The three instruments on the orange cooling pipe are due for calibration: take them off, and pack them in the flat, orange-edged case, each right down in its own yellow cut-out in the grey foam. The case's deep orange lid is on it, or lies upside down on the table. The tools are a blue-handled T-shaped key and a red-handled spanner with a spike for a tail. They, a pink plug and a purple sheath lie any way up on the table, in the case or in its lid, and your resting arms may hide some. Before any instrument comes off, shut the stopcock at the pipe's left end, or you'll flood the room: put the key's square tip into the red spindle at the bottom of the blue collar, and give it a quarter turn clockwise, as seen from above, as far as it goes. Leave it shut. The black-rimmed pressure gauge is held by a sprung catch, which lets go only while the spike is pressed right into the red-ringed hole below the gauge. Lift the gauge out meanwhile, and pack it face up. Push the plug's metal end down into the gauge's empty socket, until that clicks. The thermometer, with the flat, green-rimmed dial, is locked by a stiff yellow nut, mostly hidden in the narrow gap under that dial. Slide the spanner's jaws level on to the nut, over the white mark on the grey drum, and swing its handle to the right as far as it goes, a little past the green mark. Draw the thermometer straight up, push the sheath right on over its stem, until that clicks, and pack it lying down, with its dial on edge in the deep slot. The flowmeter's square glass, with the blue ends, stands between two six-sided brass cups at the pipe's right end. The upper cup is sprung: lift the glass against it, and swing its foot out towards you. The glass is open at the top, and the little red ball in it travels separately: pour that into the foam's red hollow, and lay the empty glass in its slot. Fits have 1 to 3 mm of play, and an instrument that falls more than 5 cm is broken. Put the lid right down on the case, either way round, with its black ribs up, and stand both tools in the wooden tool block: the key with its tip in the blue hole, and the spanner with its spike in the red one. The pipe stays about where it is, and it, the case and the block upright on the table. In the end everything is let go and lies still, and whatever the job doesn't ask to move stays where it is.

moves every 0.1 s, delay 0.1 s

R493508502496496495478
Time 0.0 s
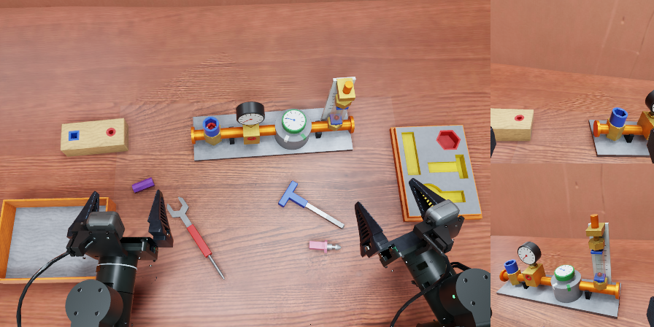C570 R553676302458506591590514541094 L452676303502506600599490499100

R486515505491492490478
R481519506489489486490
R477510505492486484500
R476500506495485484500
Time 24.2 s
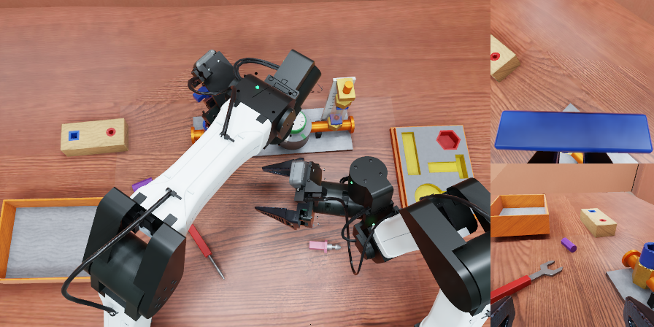C570 R505699312403516520519495598070 L484679346446565554571500571014

R496519507496504499500 L487504501501496505490
R496516505497503499500 L487505501501496505490
R496515503497503499500 L487505501501496505490
R496514502497503499500 L490504501501497504490
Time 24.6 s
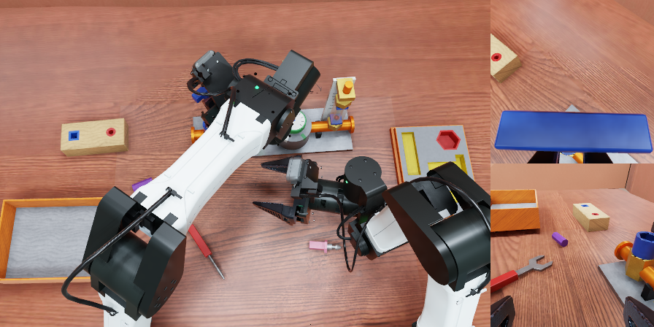C570 R504703314404516522521495598070 L482680346443563552569502572014

R497514502497503499500 L494502500501498503490
R497514503497503499500 L498500500
R497512502497503499500
R498509500496502499500
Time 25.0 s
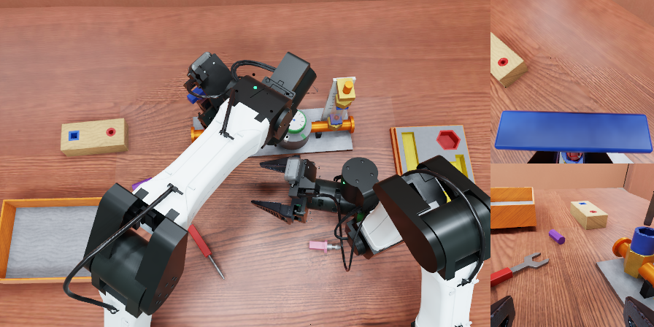C570 R504705315404515523523495597070 L481680347441561552568503573014

R498507498496502499500
R498507498497501499500
R498507498497501499500
R498507497497501499500
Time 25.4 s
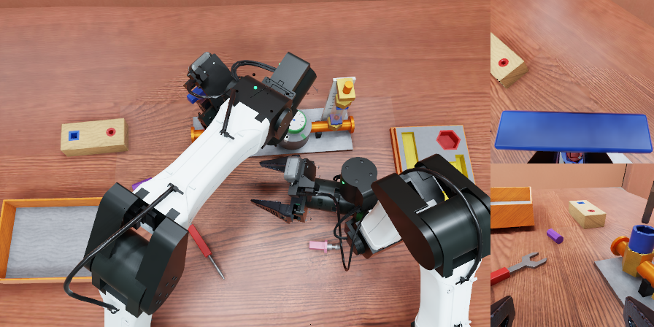C570 R504705316404516523523496597070 L481680347441561552568503574014

R499506497497501499500
R500504498
R500503499
R501503498
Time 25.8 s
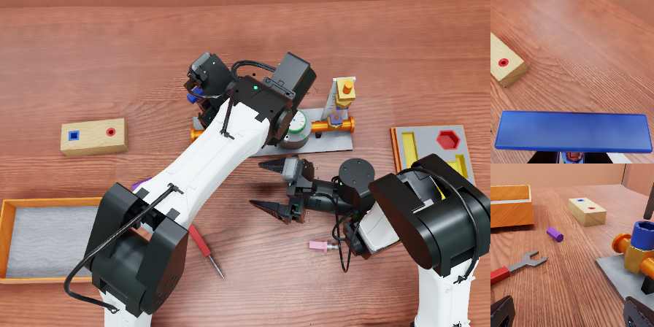C570 R503706315404516524524497597070 L481680347441561552568503574014

R501502498
R501502498
R501502498
R501502498
R501502498
R501502498
R500501498
R500501499
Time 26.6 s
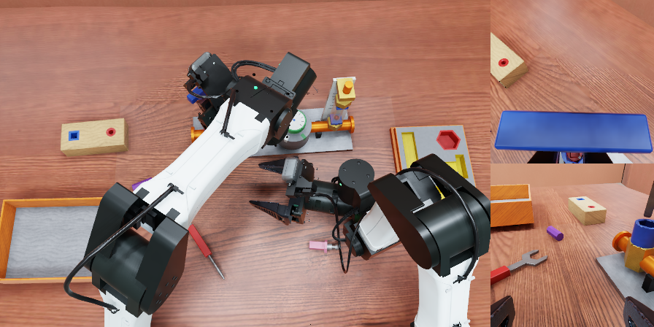C570 R504706315404517524524498597070 L481680347441561552568503574014

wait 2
L502500499
L505500499
L506500499
L507499500
L507495501
